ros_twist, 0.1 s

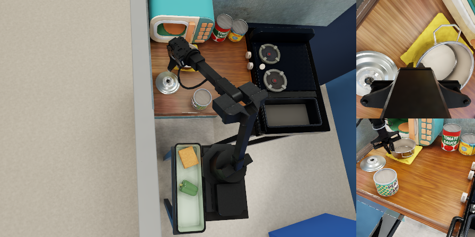R 370 152 97, 16 -14 -98, 71 -67 22, 7. Camera -1 251 770, 23 -13 -96, -3 -99 13

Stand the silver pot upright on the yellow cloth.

twist: {linear: {x: -0.006, y: 0.005, z: 0.003}, angular: {x: 0.00, y: 0.00, z: 0.00}}
gripper: {position: 0.000}
